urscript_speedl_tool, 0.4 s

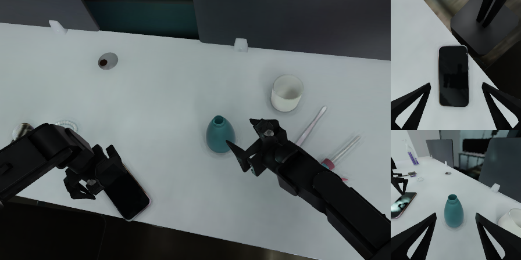R 28 675 271, -63 35 69, 74 2 67, 74. L -318 762 186, 32 90 -30, -77 6 -64, 99. Camera 830, -11 92 39, 99 12 0

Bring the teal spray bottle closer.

speedl(in_tool([-0.021, -0.003, 0.003, -0.02, -0.02, -0.02]), a=5) # right
rq_move(64) # right
speedl(in_tool([-0.024, 0.008, 0.064, -0.09, 0.00, -0.07]), a=5) # left
rq_move(2) # left
